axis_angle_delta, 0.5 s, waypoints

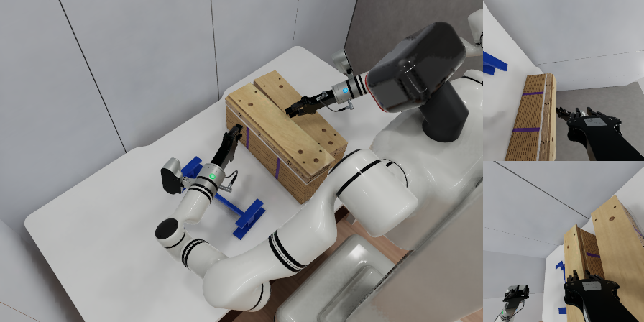R 379 -73 174, 55 69 -47, -4 -54 -84, 24. L 365 157 279, 42 -90 -9, 1 -10 99, 23. Camera -90 553 1032, 42 -38 -82, -67 -74 0

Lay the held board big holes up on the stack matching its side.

right position: 0.0 -1.0 -0.2; rotation: -0.90 0.05 -0.44 0.4; gripper: 2.4
left position: 0.0 0.0 0.0; gripper: 2.4
